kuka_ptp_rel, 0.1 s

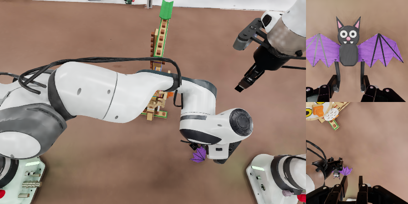R joints 49 -36 -12 -146 1 108 -8, 262 -302 314, -13 6 -99, 73 -67 -14, 25. L joints -60 62 -36 -66 39 115 36, 134 -216 49, 5 3 -100, -71 71 -1, 53. Camera 5 1 790, 37 -2 -93, 2 -100 3

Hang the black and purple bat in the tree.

R: PTP_REL {A1 -0.93, A2 2.41, A3 0.11, A4 0.44, A5 2.47, A6 -0.96, A7 5.79}
R: GRIP(26.1)
L: PTP_REL {A1 2.05, A2 -5.55, A3 -0.62, A4 -7.37, A5 0.16, A6 2.96, A7 -3.65}
L: GRIP(13.6)
